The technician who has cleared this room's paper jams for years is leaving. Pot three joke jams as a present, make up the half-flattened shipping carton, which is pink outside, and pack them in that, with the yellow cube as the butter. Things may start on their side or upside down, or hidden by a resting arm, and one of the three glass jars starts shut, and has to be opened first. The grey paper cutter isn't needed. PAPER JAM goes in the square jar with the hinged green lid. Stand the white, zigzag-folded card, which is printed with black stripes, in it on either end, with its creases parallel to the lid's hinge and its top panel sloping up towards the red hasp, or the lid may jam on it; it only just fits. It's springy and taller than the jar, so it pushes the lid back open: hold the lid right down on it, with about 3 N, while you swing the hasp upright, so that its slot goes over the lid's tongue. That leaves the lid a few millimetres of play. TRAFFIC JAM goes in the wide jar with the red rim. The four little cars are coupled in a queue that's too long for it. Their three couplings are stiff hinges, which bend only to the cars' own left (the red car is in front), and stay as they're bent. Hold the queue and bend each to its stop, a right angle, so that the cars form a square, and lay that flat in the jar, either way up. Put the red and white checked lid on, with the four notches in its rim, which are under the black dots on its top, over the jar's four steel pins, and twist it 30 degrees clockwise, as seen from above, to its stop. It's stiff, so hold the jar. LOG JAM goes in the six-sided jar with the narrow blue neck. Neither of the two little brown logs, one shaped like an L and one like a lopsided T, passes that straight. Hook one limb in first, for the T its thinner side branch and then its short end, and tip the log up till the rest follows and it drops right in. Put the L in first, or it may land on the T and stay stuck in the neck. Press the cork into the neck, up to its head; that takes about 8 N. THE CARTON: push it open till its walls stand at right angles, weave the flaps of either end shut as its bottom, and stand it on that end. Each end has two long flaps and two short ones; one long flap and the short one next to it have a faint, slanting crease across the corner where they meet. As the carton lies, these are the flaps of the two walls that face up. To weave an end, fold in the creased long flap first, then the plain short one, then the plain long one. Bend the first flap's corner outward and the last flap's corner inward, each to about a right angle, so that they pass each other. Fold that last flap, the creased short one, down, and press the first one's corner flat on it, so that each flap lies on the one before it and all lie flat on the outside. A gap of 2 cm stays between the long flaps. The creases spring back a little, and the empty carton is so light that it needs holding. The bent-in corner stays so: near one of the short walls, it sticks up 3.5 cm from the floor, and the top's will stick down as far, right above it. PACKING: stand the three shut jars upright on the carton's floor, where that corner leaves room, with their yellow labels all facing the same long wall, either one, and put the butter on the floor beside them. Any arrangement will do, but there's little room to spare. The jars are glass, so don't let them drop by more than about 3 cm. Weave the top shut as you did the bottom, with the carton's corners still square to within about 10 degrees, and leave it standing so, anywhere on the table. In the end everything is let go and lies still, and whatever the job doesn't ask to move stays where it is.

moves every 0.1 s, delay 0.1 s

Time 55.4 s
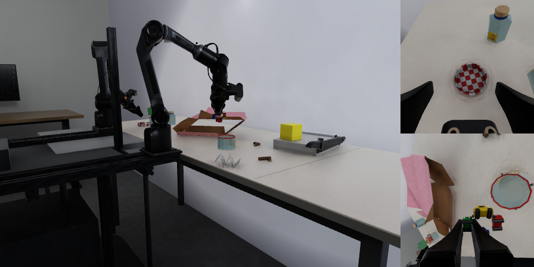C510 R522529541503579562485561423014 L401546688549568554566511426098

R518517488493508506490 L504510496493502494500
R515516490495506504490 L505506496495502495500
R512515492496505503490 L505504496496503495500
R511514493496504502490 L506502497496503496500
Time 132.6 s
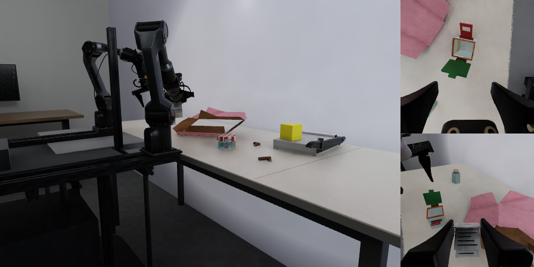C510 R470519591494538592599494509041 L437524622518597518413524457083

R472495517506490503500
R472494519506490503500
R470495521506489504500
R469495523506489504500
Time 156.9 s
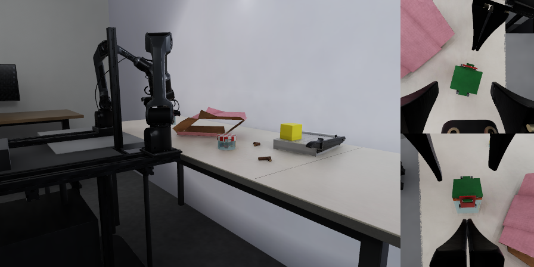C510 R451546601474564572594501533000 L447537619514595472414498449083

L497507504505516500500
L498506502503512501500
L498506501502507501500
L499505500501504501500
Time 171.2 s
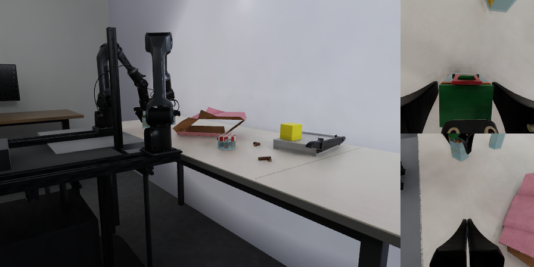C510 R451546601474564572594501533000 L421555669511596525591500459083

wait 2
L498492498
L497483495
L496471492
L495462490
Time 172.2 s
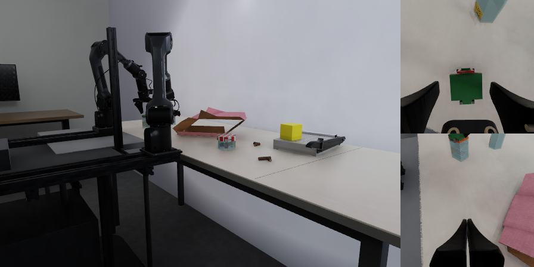C510 R451546601474564572594501533000 L421539670515595526586501448077

L523474520500523500492
L525481521498523501494
L525488521497523501492
L525490521496523501495
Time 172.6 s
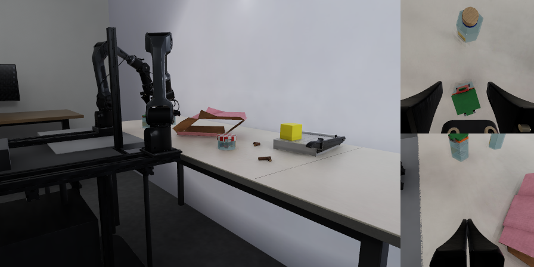C510 R451546601474564572594501533000 L430531680521595522569502428067

L525492521497524500493
L525494520497524500495
L525495520498524499500
L525496519498523498500
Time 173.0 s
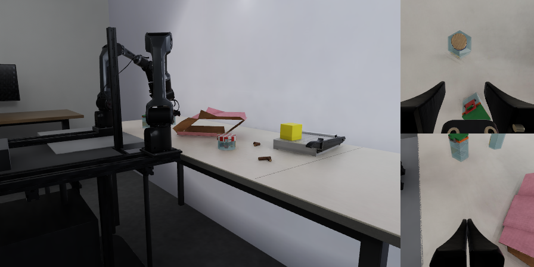C510 R451546601474564572594501533000 L438529690526596515547501412062

L516497510498515498500
L515498508498514498500
L515498508498514498500
L515498509499514497500
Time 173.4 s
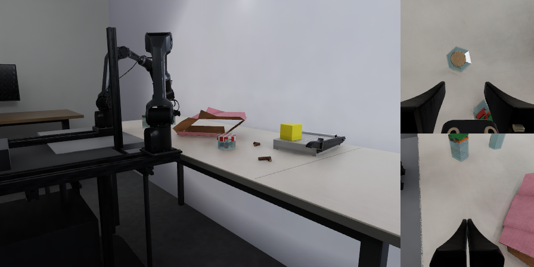C510 R451546601474564572594501533000 L444528696529595509530500405062

L513498507499513497500
L511498505499511497500
L510498503499509498500
L509498502498507498500
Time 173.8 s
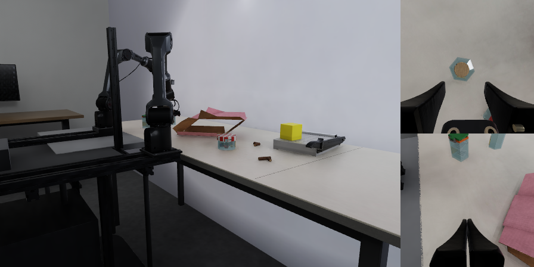C510 R451546601474564572594501533000 L448528700533594506517501401061

L507498501498506498500
L507499500498505498500
L507499500499506498500
L507498500499505498500
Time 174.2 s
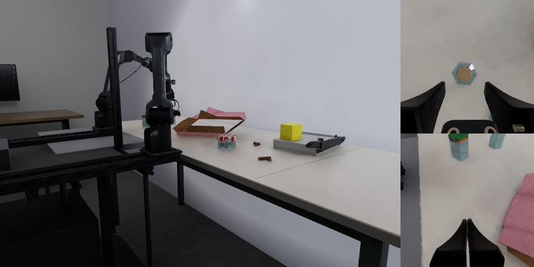C510 R451546601474564572594501533000 L450529702534594504510501401062

L505498498498503498500
L503498496498501498500
L502498495
L502498495
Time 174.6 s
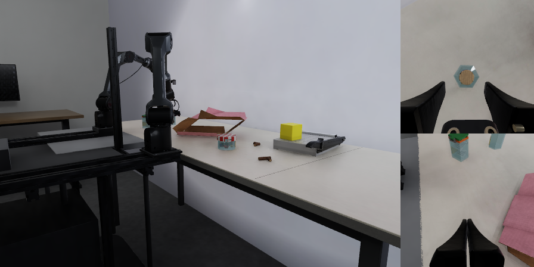C510 R451546601474564572594501533000 L451528703535594504507502400062

L501499495
L501499495
L501499495
L501499494
L502499494
L501499495
L501499495
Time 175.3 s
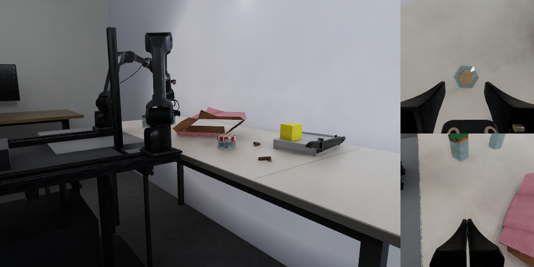C510 R451546601474564572594501533000 L451528703536593504508501400062

L501499495
L501499496
L502506494497500502500
L504514492496500504500
L506522493496500507500
L506525494497500509500
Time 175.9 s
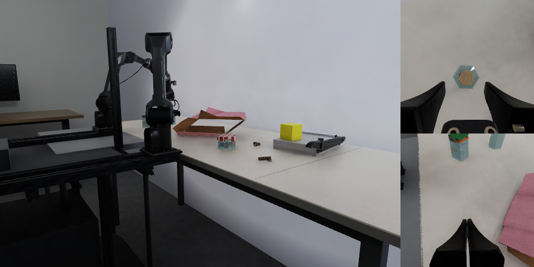C510 R451546601474564572594501533000 L451532702533594502508499400061

L506523495498500508500
L504515496499500506500
L503511498500500504500
L503509500501500504500
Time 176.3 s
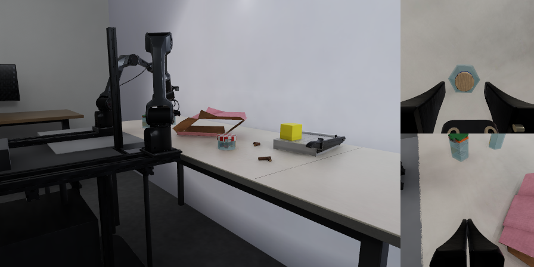C510 R451546601474564572594501533000 L452539702525597500508498400061

L503509500501500503500
L504508500501500503500
L504506500
L505505500501500502500
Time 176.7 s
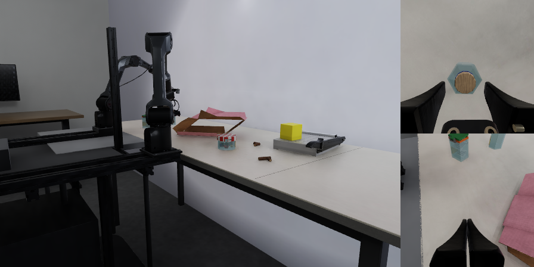C510 R451546601474564572594501533000 L452542702521598500507498400061

L505506500
L505506499501500502500
L505504499
L505501499
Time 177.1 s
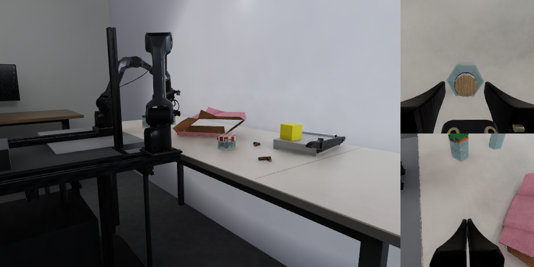C510 R451546601474564572594501533000 L452544702519598500507499400061

L505499499
L505498499
L504499499
L503499499
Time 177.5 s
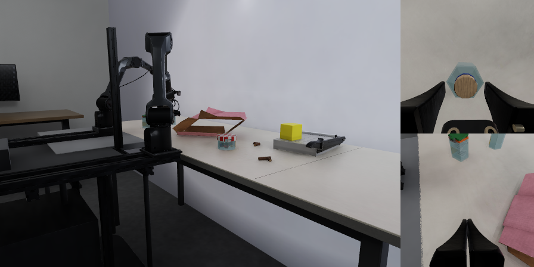C510 R451546601474564572594501533000 L452544702519598500507499400061

L503499500
L503499500
L502499500
L502500499
L502500499
L502500499
L502500499
L502500499
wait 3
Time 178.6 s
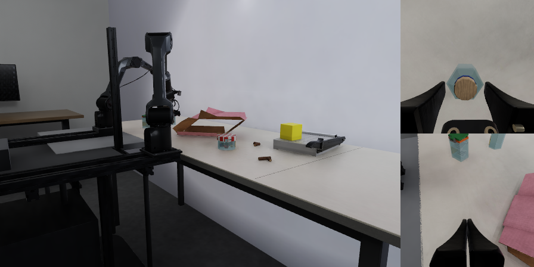C510 R451546601474564572594501533000 L453544702519598501507500400061

hold
hold
L500500500500500500460
L500500500500500500460
L499500500500500500460
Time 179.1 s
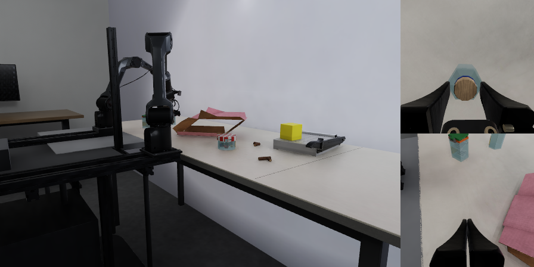C510 R451546601474564572594501533000 L453544702519598501507500400033

L500500500500500500468
L500500500500500500468
L499500500500500500468
L499500500
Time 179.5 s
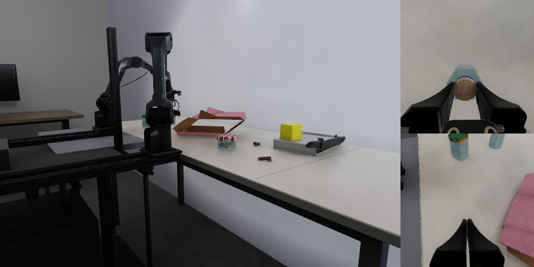C510 R451546601474564572594501533000 L453544702519598501507500400033

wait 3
R499501502503500502525 L499493498
R499502504505501504525 L499487496
R497503507510502506540 L497485481499503501490
R498506509512505507540 L495482467499505501490
R499505507509504505537 L497486472499505501490
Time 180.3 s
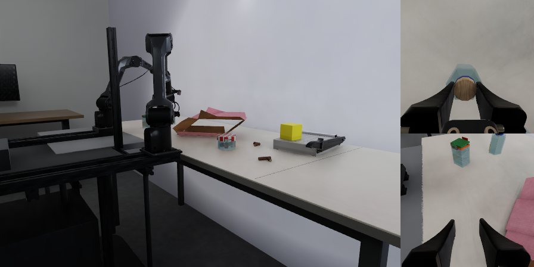C510 R450547603471556578595504532056 L452542698519598501505500400033

R499504506509504503531 L497488469499506500490
R497504506509503501518 L496490465499507500490
R496505505508502500506 L496490464499507500490
R498504504507502499500 L499490463500509499490
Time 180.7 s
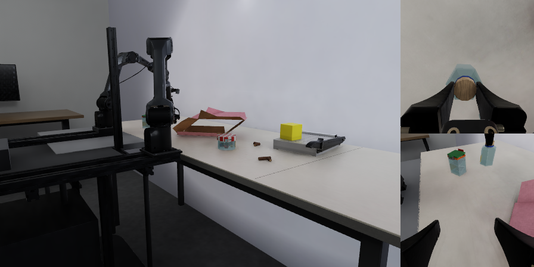C510 R449547605473547584596503528086 L450540686516599497499497400033

R498504503505502499500 L499491462501509499490
R498504502504502499500 L499492461500510499490
R499504501 L499494459500511499490
R499504500 L499495458500512498490
